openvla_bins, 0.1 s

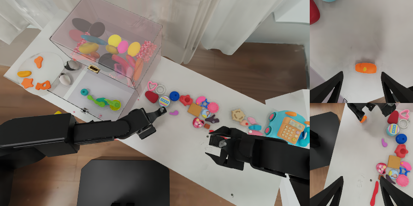R 180 131 464, -49 8 87, 27 -93 24, 60. L -47 94 638, 4 21 98, 50 84 -20, 63. Camera 686, 1 -24 -97

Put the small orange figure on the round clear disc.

128 128 128 128 128 128 156 127 129 131 129 127 130 165
